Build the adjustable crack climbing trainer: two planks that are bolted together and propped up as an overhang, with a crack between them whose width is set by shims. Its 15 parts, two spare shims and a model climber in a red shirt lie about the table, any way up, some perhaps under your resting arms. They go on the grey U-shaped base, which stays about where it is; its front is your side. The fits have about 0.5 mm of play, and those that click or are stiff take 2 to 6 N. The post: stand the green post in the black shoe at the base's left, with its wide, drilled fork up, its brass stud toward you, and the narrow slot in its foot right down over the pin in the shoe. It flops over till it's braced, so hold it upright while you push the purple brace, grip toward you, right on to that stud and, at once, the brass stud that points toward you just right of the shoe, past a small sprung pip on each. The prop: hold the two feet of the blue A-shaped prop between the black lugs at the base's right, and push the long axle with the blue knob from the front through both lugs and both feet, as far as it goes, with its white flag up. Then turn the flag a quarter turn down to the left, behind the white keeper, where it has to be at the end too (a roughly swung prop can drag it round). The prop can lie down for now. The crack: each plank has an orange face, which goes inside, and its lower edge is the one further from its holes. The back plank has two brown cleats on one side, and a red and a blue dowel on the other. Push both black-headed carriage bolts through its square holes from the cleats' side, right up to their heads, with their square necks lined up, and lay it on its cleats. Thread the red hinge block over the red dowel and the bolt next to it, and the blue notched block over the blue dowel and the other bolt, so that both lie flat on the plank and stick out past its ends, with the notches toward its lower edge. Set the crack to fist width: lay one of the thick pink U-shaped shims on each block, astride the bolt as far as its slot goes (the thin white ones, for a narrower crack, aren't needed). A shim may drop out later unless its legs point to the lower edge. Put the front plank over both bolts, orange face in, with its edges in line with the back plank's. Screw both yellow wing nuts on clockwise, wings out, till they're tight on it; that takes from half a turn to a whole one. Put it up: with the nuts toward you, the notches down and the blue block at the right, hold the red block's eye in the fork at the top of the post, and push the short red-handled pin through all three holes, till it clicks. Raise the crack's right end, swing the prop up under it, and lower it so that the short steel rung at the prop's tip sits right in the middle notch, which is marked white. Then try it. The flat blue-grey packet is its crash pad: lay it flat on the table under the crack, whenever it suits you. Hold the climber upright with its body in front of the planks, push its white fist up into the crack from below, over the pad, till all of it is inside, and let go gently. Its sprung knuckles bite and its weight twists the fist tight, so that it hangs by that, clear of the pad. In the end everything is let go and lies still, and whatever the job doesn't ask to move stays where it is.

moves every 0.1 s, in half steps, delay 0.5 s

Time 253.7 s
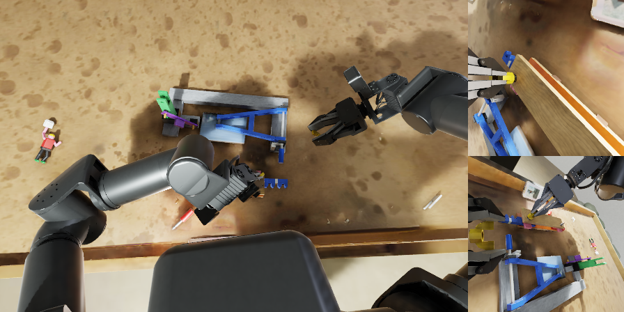C572 R556676324421556474496539592043e617592275 L518690298539587529439500579007e424640268

L500500500500500500511
hold
hold
hold
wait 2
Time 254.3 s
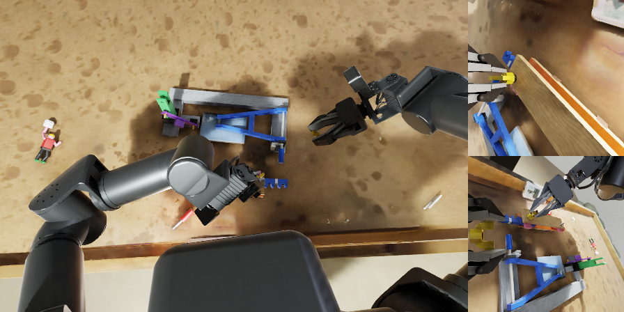C572 R556676324421556474496539592043e617592275 L519690298539587529439501579018e424640268

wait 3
R494500497506498505490 L496488498
R486498495509496507490 L492474495
R471496489521496512490 L488452495
R457492486530494519490 L487438493
R444490479538494523490 L484446497501494494500
R434490478546494524490 L482456498499486490500
R430488474548492524490 L474466496495474484500
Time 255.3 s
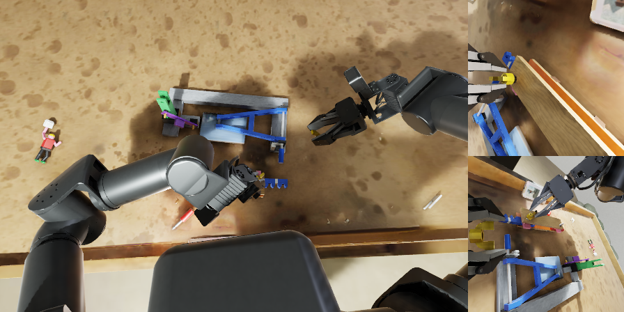C572 R555676324420555474494535593043e617593274 L518688297539587529439501579019e423639268

R432488474550494524490 L470468493492466475500
R432488474550496522490 L463470491487460469511
R432490474550496520490 L459470488485456467511
R430488476553498519490 L457476486483456464508
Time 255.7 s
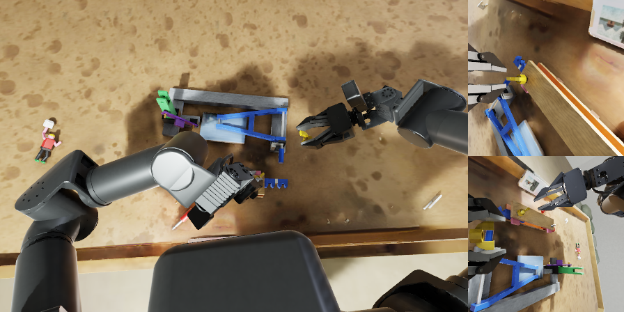C572 R543673321413548486486504599043e620596272 L515677295540586530435504576019e418637267

R428486476553500517490 L459480484481456462500
R428484476553500515490 L457484486479458462500
R428484476553502513490 L459488486477460462500
R426484473553504511490 L457492488477460462500
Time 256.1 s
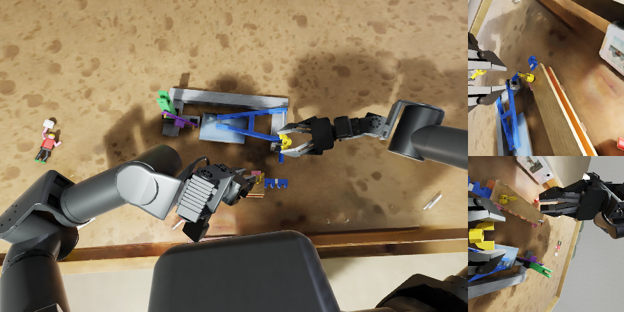C572 R531671318408538499485468594043e620599271 L509671295548580536421521558025e408640258

R426482471553506509490 L459494486477462462500
R426482471554506507490 L461500487473464462500
R428484470552508507490 L463502487473466460500
R432486472548508504490e481530516 L463504489473466460500
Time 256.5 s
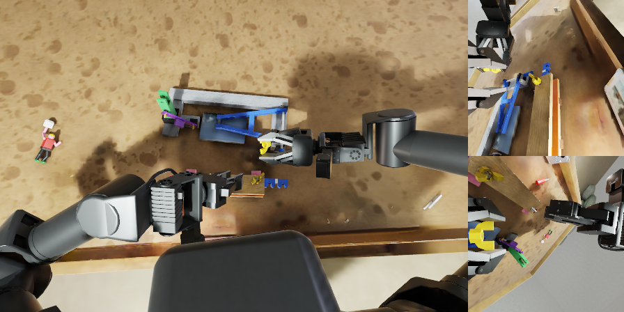C572 R517668314404526513491431572043e619602272 L502665293557571542418550527030e396643239

R436488470544508502490 L465506489471468459500
R446488475536508503490 L467508491469470459500
R454492474528508502490 L468508493469472459500
R468496481520506502490 L470508495469474459500e490474457
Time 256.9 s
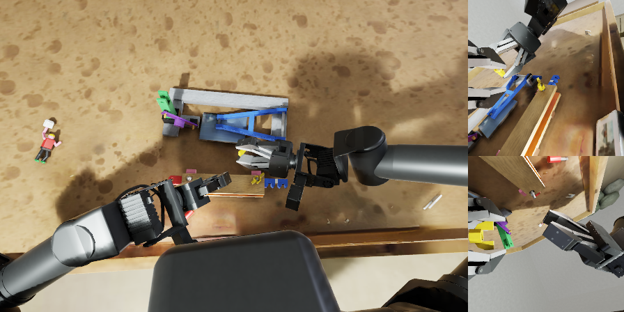C572 R503665310405513527498407538043e617604274 L494663292565560547434575496031e387640221

R477498484512502501490 L472510498470476457500e495482459
R489500493 L474512502470476457500
R495502494 L476512502468480457500
R498502496 L482508504468482455500
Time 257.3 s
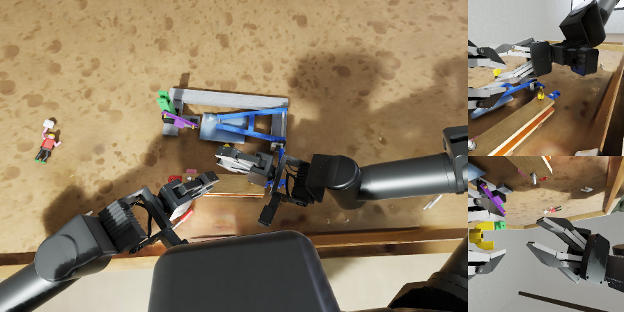C572 R491662307407501537501400504043e612610278 L487662291572546552470588463031e382632207

R498502496 L481506508470482455500
R498502496 L485504511468484455500
L487504513468486455500
L490502517468488453500
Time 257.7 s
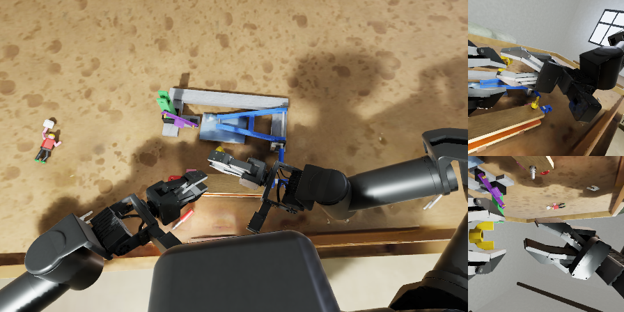C572 R488662305408499538501400498043e609613279 L483663291576534555507581441031e381629200

L494502518468488453500
L498498520468492453500
L502496520470494453500
L504494522475494462500e537544491
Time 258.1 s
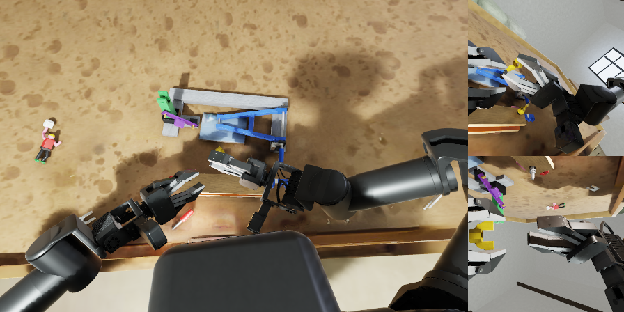C572 R488662305408499538501400498043e609613279 L480663293579521557538556427031e384633196

L506494519479498468500
L503494514486498479500
L501498510491498487500
L502498504497500494500
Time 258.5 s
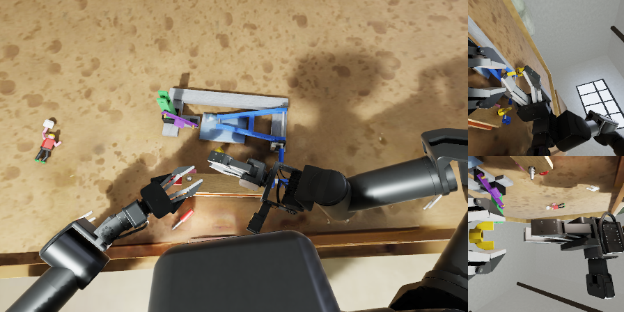C572 R488662304408499538501400499043e609613279 L479663296581509558555525420031e388639194

hold
hold
hold
hold
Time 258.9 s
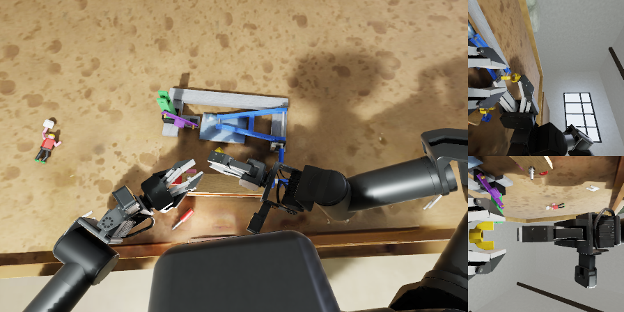C572 R488662304408498538501400499043e609613279 L480662299581501559559502419031e394646193

L509500507
L519500512502498500500
L527500518502496502500
L530498523502496502500
L530494523
L528494521
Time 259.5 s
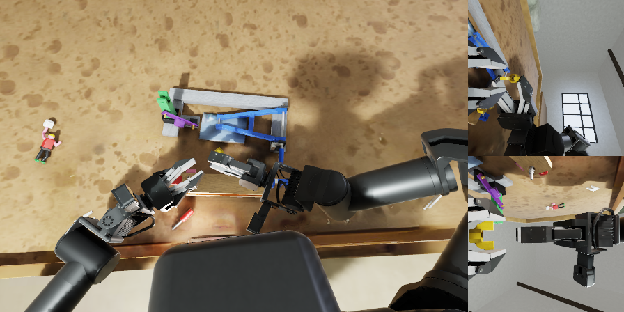C572 R488662304408498538501400499043e609613279 L480662299581500559559500419031e395647194

L523498518
L519498518
L509498511
L502498504
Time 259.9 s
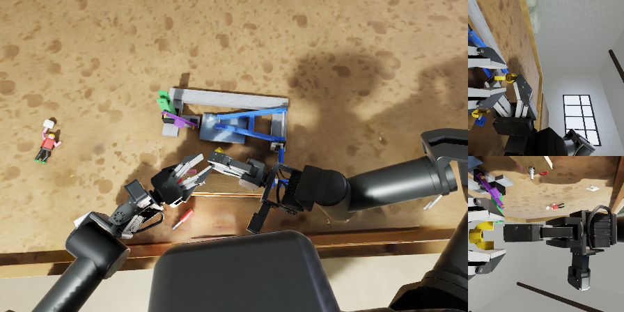C572 R488662304408498538501400499043e609613279 L486663303580501561560502420031e398651196

L500500502500498500469
L500500502500498500469
L500500500500500500481
L500500500500500500494
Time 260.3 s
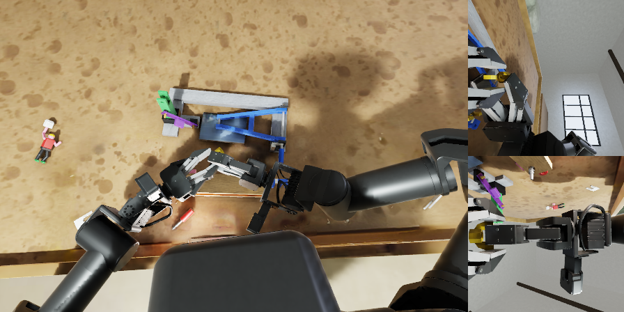C572 R488662304408498538501400499043e609613279 L490662306580500560560502420031e401654199

L500500500500500500494
L500502500500500500494
hold
hold
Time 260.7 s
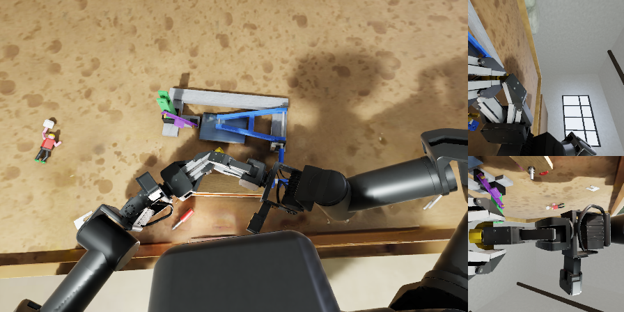C572 R488662304408498538501400499043e609613279 L490662306579500561561502421007e401655200

hold
hold
R500498502500500500516
R500498502500500500516
R500498500500500500513
R500500502
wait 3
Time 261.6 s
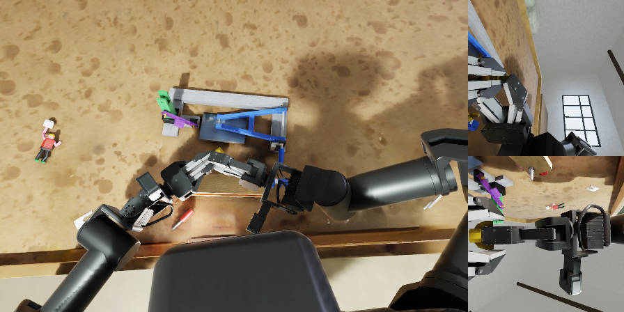C572 R488662304408499538501400499050e609613279 L490663306579500561561502421007e401655200

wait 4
R510500495
R521500490
R537500485
R548502482
R568502482 L498502500499500506494
R584502481 L494504499499500514494
